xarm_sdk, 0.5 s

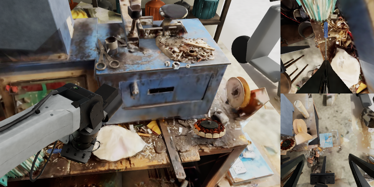R 270 -444 306, 48 -1 -88, -2 -100 0, 98. L 231 307 125, 22 32 -92, 94 -34 10, 3. Camera -61 175 634, 69 -10 -72, -14 -99 1
right.set_servo_cartesian([269.8, -444.4, 306.0, 179.8, -28.8, -0.8])
right.set_gripper_position(849)
left.set_servo_cartesian([230.8, 306.6, 124.8, 173.7, -21.9, 72.5])
left.set_gripper_position(25)

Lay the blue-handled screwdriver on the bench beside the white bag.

right.set_servo_cartesian([269.9, -444.4, 306.2, 179.8, -28.8, -0.8])
right.set_gripper_position(850)
left.set_servo_cartesian([220.2, 316.2, 101.5, 176.4, -20.2, 77.0])
left.set_gripper_position(0)
